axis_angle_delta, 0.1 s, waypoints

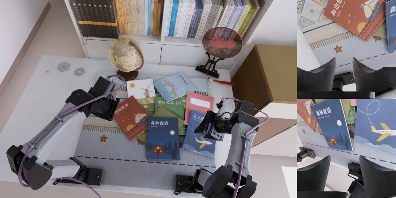R 205 -276 168, 33 46 -82, -13 -84 -52, 63. L 242 156 203, 39 -13 -91, -30 -95 1, 37. Camera -100 -35 966, 50 2 -87, 7 -100 2

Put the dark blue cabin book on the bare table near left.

right position: -0.6 1.3 -0.5; rotation: 0.72 -0.65 0.23 4.2; gripper: 5.7
left position: -0.3 -1.9 -2.0; rotation: 0.21 0.07 0.98 3.3; gripper: 2.8
